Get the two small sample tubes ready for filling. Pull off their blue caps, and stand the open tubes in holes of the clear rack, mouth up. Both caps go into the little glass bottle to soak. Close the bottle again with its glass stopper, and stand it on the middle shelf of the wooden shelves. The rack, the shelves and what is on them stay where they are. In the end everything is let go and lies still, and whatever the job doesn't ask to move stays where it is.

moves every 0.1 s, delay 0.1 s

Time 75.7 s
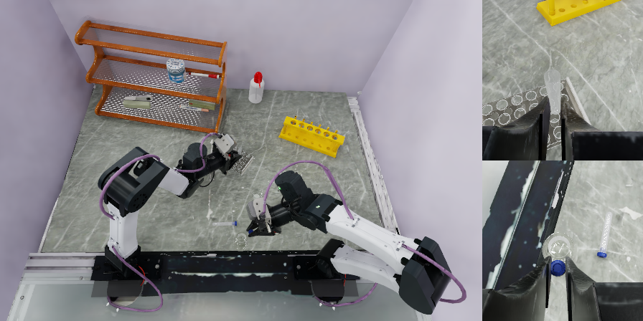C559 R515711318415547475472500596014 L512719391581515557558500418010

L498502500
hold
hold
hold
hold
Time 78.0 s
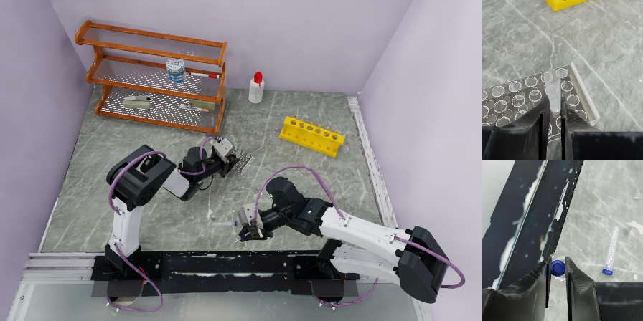C559 R510714315415546473469500595014 L510726392580517558559500419010

R497502505
R498501504
R499499502
R499498501
R499498501
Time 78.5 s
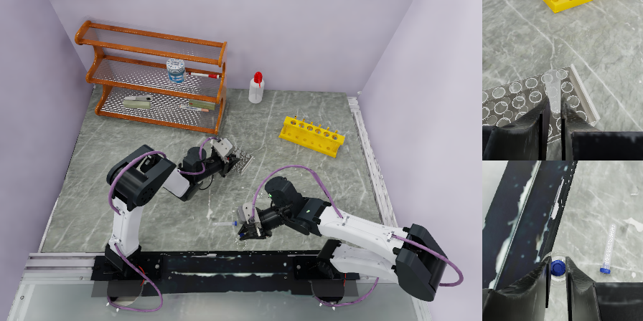C559 R509715316415547475472500596014 L510725392580516558559500419010

R499498500
hold
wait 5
R500498500501500501514 L500500500500500499516
R500498500501500501510 L500500500500500499516
R500498500501500501509 L500500500500500499515
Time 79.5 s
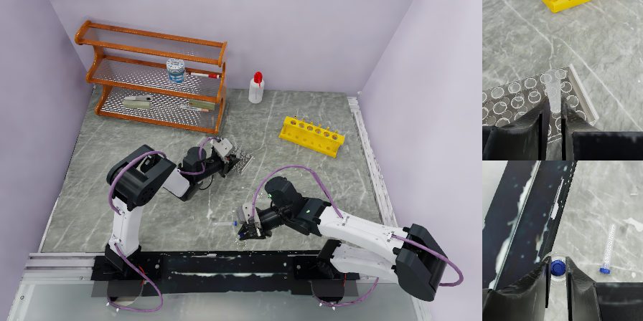C559 R509715316415547475472500596019 L511726392580516557558500419017

hold
hold
hold
hold
R505496498498500497500 L494499494
